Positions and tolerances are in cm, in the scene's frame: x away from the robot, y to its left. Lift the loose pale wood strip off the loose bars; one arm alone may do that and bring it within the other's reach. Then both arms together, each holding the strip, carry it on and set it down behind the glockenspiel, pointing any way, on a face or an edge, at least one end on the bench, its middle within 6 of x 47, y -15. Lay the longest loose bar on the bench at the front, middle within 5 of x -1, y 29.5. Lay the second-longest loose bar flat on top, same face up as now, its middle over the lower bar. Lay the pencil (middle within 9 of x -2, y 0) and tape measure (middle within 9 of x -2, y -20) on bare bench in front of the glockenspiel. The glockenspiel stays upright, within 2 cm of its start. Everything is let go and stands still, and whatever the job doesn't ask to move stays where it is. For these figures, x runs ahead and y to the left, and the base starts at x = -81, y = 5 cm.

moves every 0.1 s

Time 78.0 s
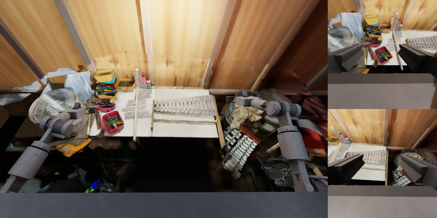C554 R606687410499567574600497503076e613640270 L377700398500568573600501499075e375642257 E500554

L502506497499500500500e501500499
R502503498 L506521488497498499500e504500495
R502503498 L512541474493497498500e507501490
R501502498 L520559461490497498500e510501487
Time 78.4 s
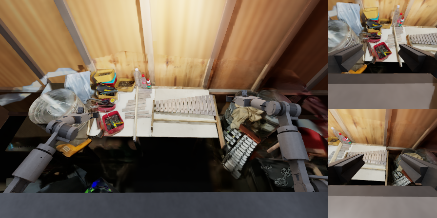C554 R606687410499567574600497503076e613640270 L381711391499573569600499502075e377642255 E500554

R501502498 L525573446488496499500e513501482
R501501499 L531579433486496499500e515500479
L535581421486496499500e517500477
L538579411486497500500e518499475
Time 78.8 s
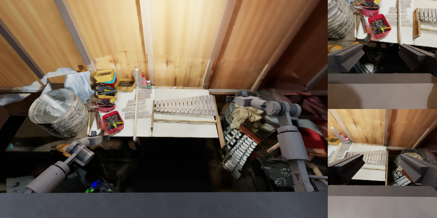C554 R606687410499567574600497503076e613640270 L394745362496585553600499510075e383642247 E500554

L541574403486499500500e518498475
L541565401487500500500e518497476
L540556401487500500500e518496477
L539545406489501499500e517495479
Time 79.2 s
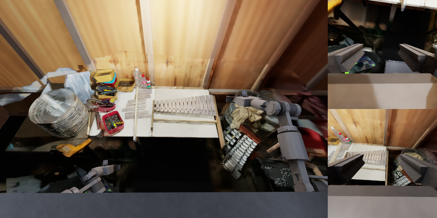C554 R606688410499567574600497503076e613640270 L411771321495593536599501511075e391641237 E500554

L535535415491501498500e515495481
L528526427492501499500e513495484
L521517447494501499500e510496489
L513509468496501499500e506498494
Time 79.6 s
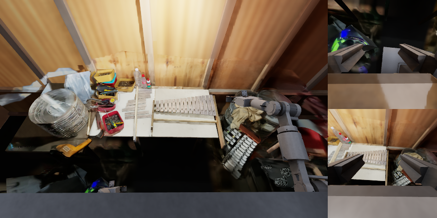C554 R606688410499567574600497503076e613640270 L421782294497597526600501509075e395639231 E500554

L505503488e502499498
L501501498
L501500500
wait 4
R493505497499498499500e499500500
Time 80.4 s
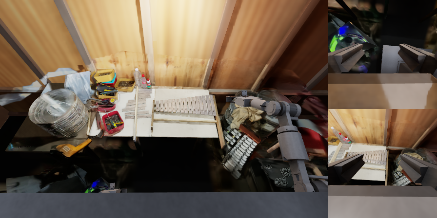C554 R606688410499567574600497504076e612640270 L422782292497597525600500509075e396639231 E500554

R475518489495492497500e497500500
R451533477491483495500e494501500
R432545465488476493500e491501500
R420553451486470491500e488501500
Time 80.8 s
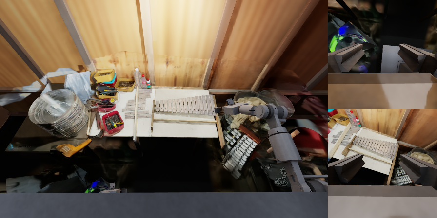C554 R584703398487578562594490533076e610641270 L422782292497597525600500509075e396639231 E500554

R415555437485465491500e487501500
R416554426485462491500e487501500
R424550420486461491500e487501501
R435543418487463493500e488501501
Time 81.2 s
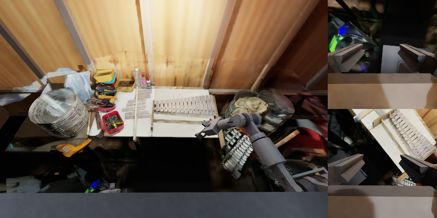C554 R551726366473591531559490580076e605641269 L422782292497597525600500509075e396639231 E500554

R448535421488466494500e489500501
R462527432491471495500e491500501
R475519448493477497500e493500500
R487511469496487499500e496500500
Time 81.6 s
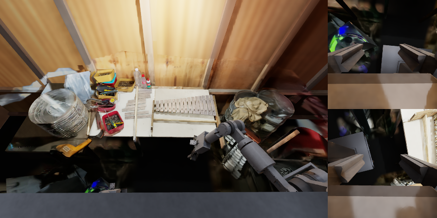C554 R536737340471595508523498597076e601641269 L422782292497597525600500509075e396639231 E500554

R495503489498496500500e499500500
R499500498
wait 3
B505500500
B510499500
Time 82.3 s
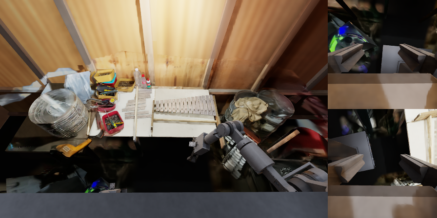C554 R536737339471595507521500598076e601641270 L422782292497597525600500509075e396639231 E500554

B515499500
B518499500
B519498499
B520498499
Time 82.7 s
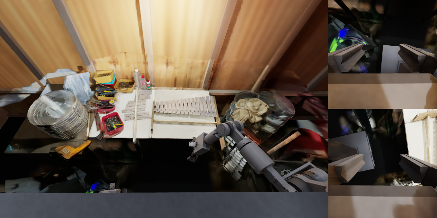C554 R540736339471595507521500598076e606640270 L427781293497597525600500509075e401638231 E500554

B520498499
B520498499
B520498499
B520498500
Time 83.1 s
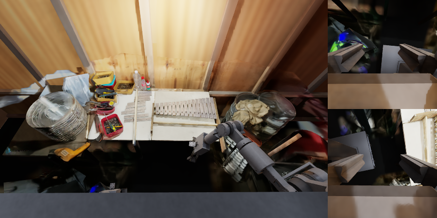C553 R540735342471595507521500598076e606639273 L427780296497597525600500509075e401637235 E500554

B520497500
B520497499
B520497499
B520498499
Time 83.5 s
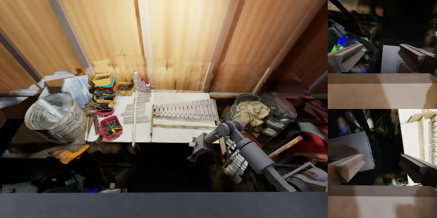C554 R537738337471595507522500598076e602642268 L423783291497597525600500509075e396640230 E500554

B520498500
B520498500
B520498499
B520498499
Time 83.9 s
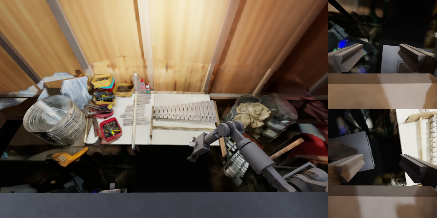C554 R539736339471595507521500598076e604641270 L426782293497597525600500509075e399638232 E500554

B520498499
B520498499
B520497499
B520497499
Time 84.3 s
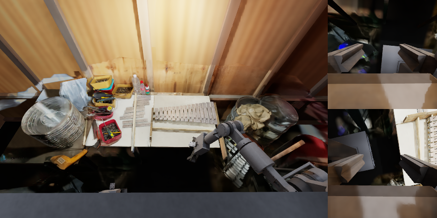C553 R533731340471595507522500598076e598635271 L420776295497597525600500509075e393633234 E500554

B520497499
B520498499
B520498499
B520498499
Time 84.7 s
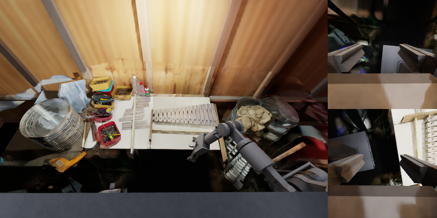C554 R541735339471595507521500598076e607639270 L428781292497597525600500509075e401637231 E500554

B520498499
B520498499
B520497499
B520497499
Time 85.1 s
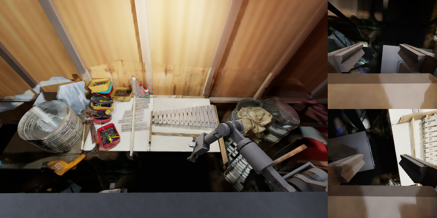C553 R540735338471595507523500597076e604639269 L426780294498597525600500508075e398637233 E500554

B520497499
B521498499
B521498499
B521498499
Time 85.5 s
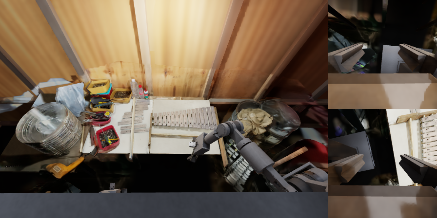C553 R539735340471595507521500598076e604639271 L426780294497597525600500509075e399636233 E500554

B520498499
B520498499
B520498499
B520497499
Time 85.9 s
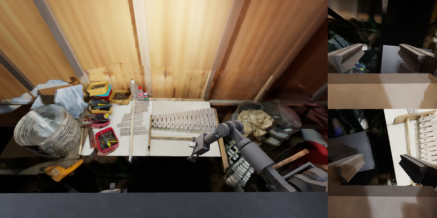C554 R540737337471595507521500598076e606641268 L427782290497597525600500510075e401639228 E500554

B520497499
B520497499
B520498499
B520498499
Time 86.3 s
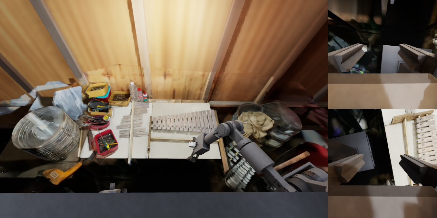C553 R537733340471595507521500598076e603637271 L424778294497597525600500509075e398635232 E500554

B520498499
B520498499
B520498499
B520498499
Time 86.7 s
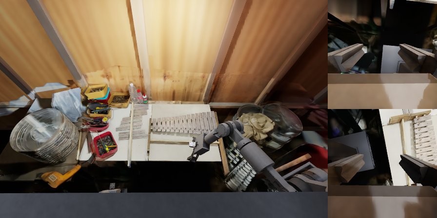C553 R533733342471595507523500597076e597637272 L419778298498597525600500507075e391634238 E500554

B520497499
B520497499
B520497499
B520498499
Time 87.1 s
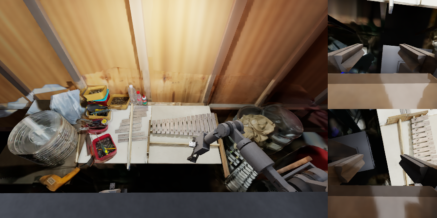C553 R538736341471595507521500598076e603640272 L425781295497597525600500509075e398637234 E500554

B520498499
B520498499
B520498499
B520498499
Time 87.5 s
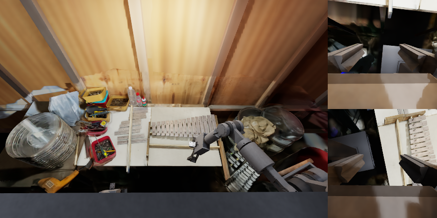C554 R539738338471595507522500598076e604642269 L425783292497597525600500509075e398640231 E500554

B520498499
B520497499
B520497499
B520497499
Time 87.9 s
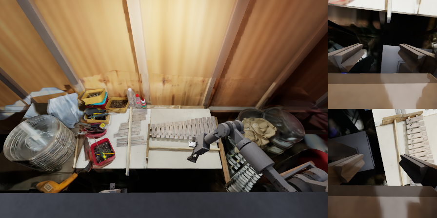C554 R541737332471595507521500598076e607641263 L428782286497597525600500509075e402639224 E500554

B520498499
B520498499
B520498499
B520498499
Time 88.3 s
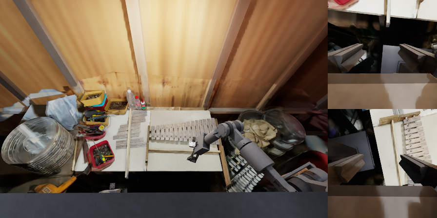C555 R539738335471595507522500598076e603642265 L425783289498597525600500508075e398640228 E500554

B520498499
B520498499
B520497499
B520497499
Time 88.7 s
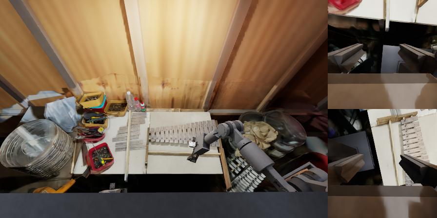C554 R540735340471595507521500598076e605640271 L426781294497597525600500509075e400637233 E500554

B520497499
B520498499
B520498499
B520498499
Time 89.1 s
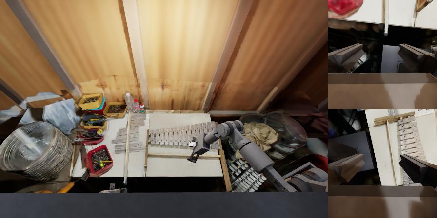C554 R539737338471595507521500598076e605641269 L426782292497597525600500509075e400639231 E500554

B520498499
B520498499
B521498499
B521497499
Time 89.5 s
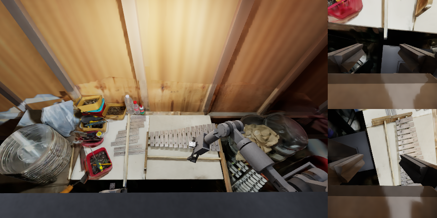C553 R539738340471595507522500598076e604643270 L426784294498597525600500508075e399640233 E500554

B521497499
B520497499
B520498499
B520498499
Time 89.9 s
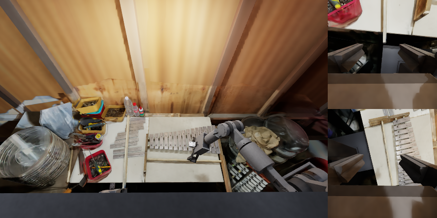C554 R542740337471595507521500598076e608644268 L429786291497597525600500509075e403642229 E500554

B520498499
B515498499
B510498499
B505499499
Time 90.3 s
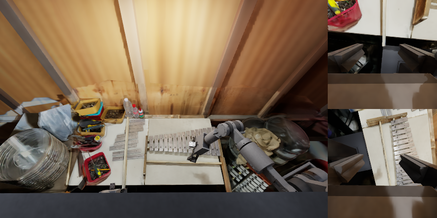C553 R539735339471595507521500598076e605639271 L426781293497597525600500510075e400637231 E500554

hold
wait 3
B507499500
B512499500
B516499500
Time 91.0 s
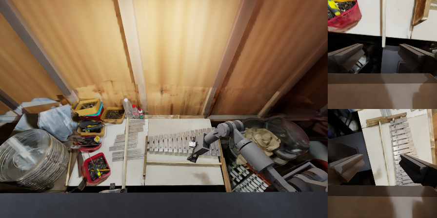C553 R539735340471595507521500598076e605639271 L426781293497597525600500510075e400637232 E500554

B519499500
B520499500
B520499500
B520500500
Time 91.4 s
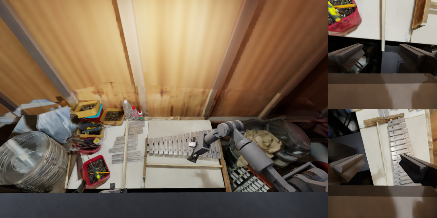C554 R543738337471595507521500598076e608642268 L429783291497597525600500509075e403640229 E500554

B520500500
B520500500
B520500500
B520499500
